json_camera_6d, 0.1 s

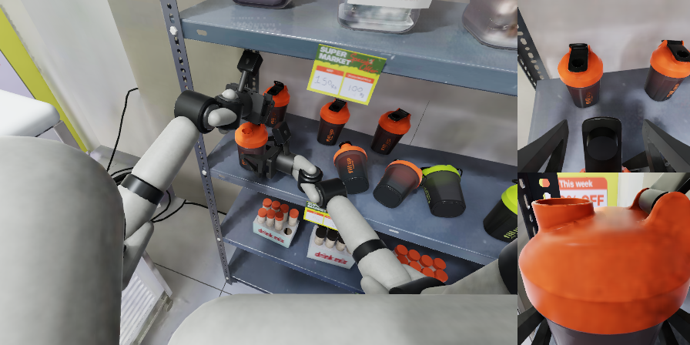R -19 -66 718, -85 -35 39, 52 -60 60, 77. L 6 -182 653, 49 -30 82, 84 40 -36, 61. Base. Camera 532, 1 -70 -72
{"right": {"position": [-0.019, -0.066, 0.718], "rotation": [-0.022, -0.719, -0.695, 0.523, -0.601, 0.605], "gripper": 0.077}, "left": {"position": [0.006, -0.182, 0.653], "rotation": [0.221, -0.867, -0.446, 0.843, 0.399, -0.359], "gripper": 0.061}, "base": [0.000, 0.000, 0.000]}

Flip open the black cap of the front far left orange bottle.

{"right": {"position": [-0.018, -0.066, 0.718], "rotation": [-0.023, -0.719, -0.695, 0.526, -0.599, 0.603], "gripper": 0.063}, "left": {"position": [0.002, -0.181, 0.641], "rotation": [0.212, -0.861, -0.462, 0.842, 0.401, -0.360], "gripper": 0.062}, "base": [0.000, 0.000, 0.000]}
